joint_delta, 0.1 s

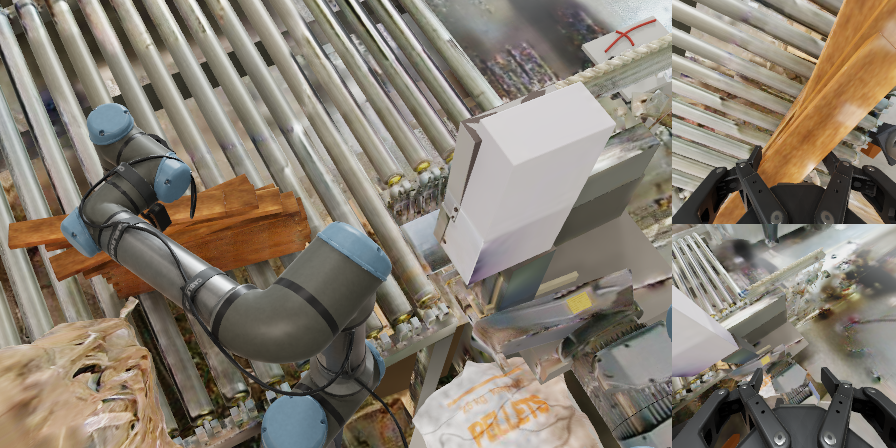R joints -74 -54 -112 -78 83 14, 370 -374 415, 49 -1 -87, -1 -100 1, 87. L joints -31 -92 -100 -78 92 90, 359 667 236, -2 -2 -100, -50 -86 2, 88. Camera -383 172 1640, 49 7 -87, 15 -99 0

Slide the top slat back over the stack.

L484509492498500476499
